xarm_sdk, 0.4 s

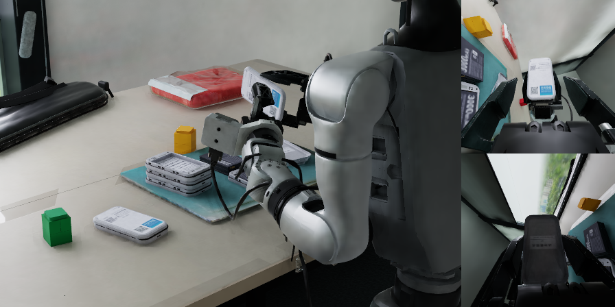R 341 -42 139, 80 58 17, 24 -4 -97, 59. L 309 9 131, 81 -55 18, -24 -3 97, 74. Camera -626 849 550, 71 -60 -37, -65 -76 0
right.set_servo_cartesian([340.7, -42.2, 138.9, -80.1, -9.7, -55.8])
right.set_gripper_position(615)
left.set_servo_cartesian([308.9, 9.2, 131.0, 79.4, -9.2, 57.4])
left.set_gripper_position(772)

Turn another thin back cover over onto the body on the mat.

right.set_servo_cartesian([338.1, -37.3, 142.2, -78.3, -8.2, -55.1])
right.set_gripper_position(498)
left.set_servo_cartesian([306.9, 3.2, 135.5, 78.5, -8.7, 56.5])
left.set_gripper_position(776)
